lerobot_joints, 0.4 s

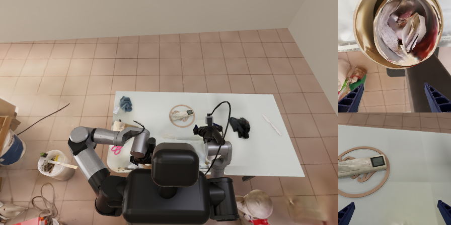R joints -12 -8 -8 -137 -14 87 -93, 445 -229 155, 81 10 -58, 13 -99 1, 103. L joints -78 61 -62 -140 93 92 -6, 191 123 145, -6 0 -100, -4 -100 0, 80. Camera -109 4 1286, 49 -1 -87, 1 -100 2
{"right_j1.pos": -11.8, "right_j2.pos": -8.1, "right_j3.pos": -7.6, "right_j4.pos": -137.5, "right_j5.pos": -13.8, "right_j6.pos": 87.1, "right_j7.pos": -92.6, "right_grip.pos": 100, "left_j1.pos": -78.3, "left_j2.pos": 60.5, "left_j3.pos": -61.6, "left_j4.pos": -139.8, "left_j5.pos": 92.8, "left_j6.pos": 91.5, "left_j7.pos": -6.2, "left_grip.pos": 78}

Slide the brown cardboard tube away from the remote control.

{"right_j1.pos": -11.8, "right_j2.pos": -8.1, "right_j3.pos": -7.6, "right_j4.pos": -137.5, "right_j5.pos": -13.8, "right_j6.pos": 87.1, "right_j7.pos": -92.6, "right_grip.pos": 100, "left_j1.pos": -74.0, "left_j2.pos": 56.0, "left_j3.pos": -70.0, "left_j4.pos": -139.2, "left_j5.pos": 79.4, "left_j6.pos": 88.6, "left_j7.pos": -10.3, "left_grip.pos": 77}
